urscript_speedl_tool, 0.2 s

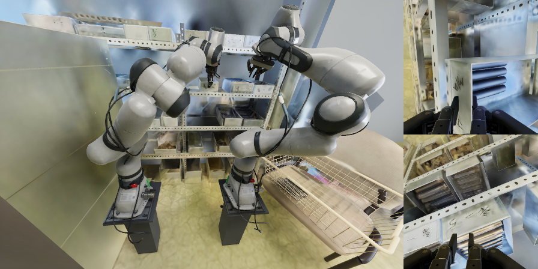R 335 69 934, -6 79 62, -95 -24 21, 21. L 61 156 1016, -4 84 54, -7 -54 84, 23. Camera 516, 2 50 87, 100 -5 0

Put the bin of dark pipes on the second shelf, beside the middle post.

speedl(in_tool([0.000, 0.000, 0.000, 0.00, 0.00, 0.00]), a=5) # right
rq_move(197) # right
speedl(in_tool([0.000, 0.000, 0.000, 0.00, 0.00, 0.00]), a=5) # left
rq_move(255) # left
